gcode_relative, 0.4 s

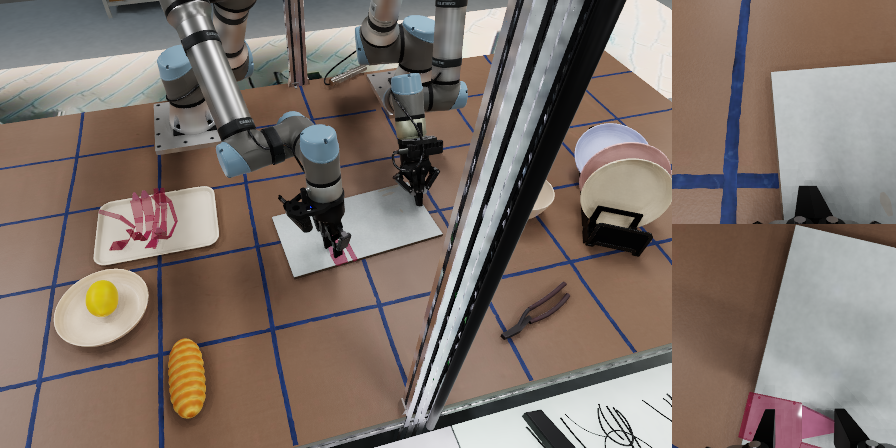R 627 -71 26, 13 5 -99, -93 -34 -14, 36. L 529 189 24, 57 0 -82, 0 -100 1, 0. Camera 1324 -241 918, -65 16 -75, 25 97 0

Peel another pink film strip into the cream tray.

T1 G91 G1 X4.8 Y1.4 Z6.9 A0.0 B0.0 C0.0 S36.0
T2 G91 G1 X-0.1 Y-0.6 Z0.0 A0.0 B0.0 C0.0 S0.1
